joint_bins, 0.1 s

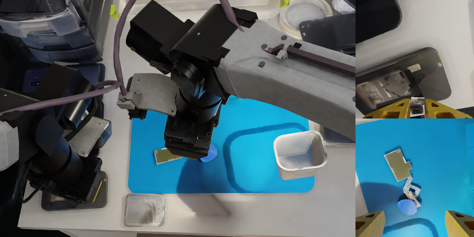R joints 54 125 106 -59 -5 -29, 269 79 84, 4 23 -97, 99 -13 1, 54. L joints -18 80 41 -53 0 -2, 183 251 39, -4 2 -100, -27 -96 -1, 11. Camera -1 -2 702, 41 15 -90, 6 -99 -13

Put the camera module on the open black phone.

128 133 135 125 126 121 145 127 129 126 132 128 126 20
